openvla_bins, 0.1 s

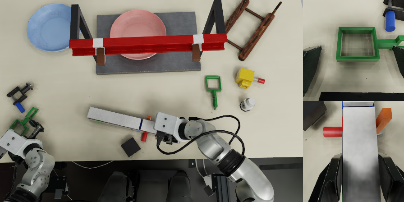R 25 88 814, -65 5 76, 24 -93 27, 38. L -405 101 817, -65 -41 64, 61 -78 11, 89. Camera 830, 0 -28 -96

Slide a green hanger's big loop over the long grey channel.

128 128 128 128 128 128 0 128 128 128 128 128 128 241
